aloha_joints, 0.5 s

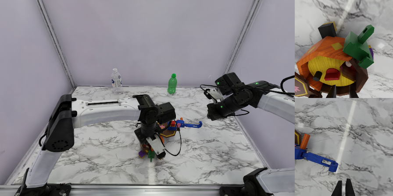R joints 23 71 63 -56 1 8, 270 -289 185, 42 16 -89, 27 -96 -5, 3. L joints -68 126 114 -71 -9 82, 197 -11 102, 19 -3 -98, -50 86 -12, 19. Camera -174 1 659, 77 -1 -64, 0 -100 1
[-1.183, 2.204, 1.981, -1.246, -0.150, 1.434, 0.21, 0.398, 1.239, 1.104, -0.978, 0.011, 0.132, 0.04]

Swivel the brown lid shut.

[-1.151, 2.143, 2.028, -1.360, -0.147, 1.340, 0.19, 0.516, 1.628, 1.490, -1.158, -0.075, 0.393, 0.03]
